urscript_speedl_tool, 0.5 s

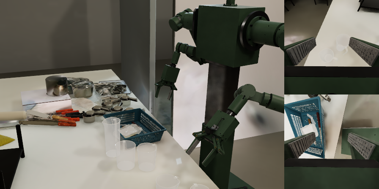R 129 677 1779, -29 95 -14, 85 32 41, 85. L 202 623 984, -63 68 -38, -50 1 86, 85. Base. Camera 862, 0 34 94, 100 0 0

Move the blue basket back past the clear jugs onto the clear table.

speedl(in_tool([0.000, 0.000, 0.000, 0.00, 0.00, 0.00]), a=5) # right
rq_move(0) # right
speedl(in_tool([0.000, 0.000, 0.000, 0.00, 0.00, 0.00]), a=5) # left
rq_move(0) # left
set_base([0.041, 0.027, 0.020])
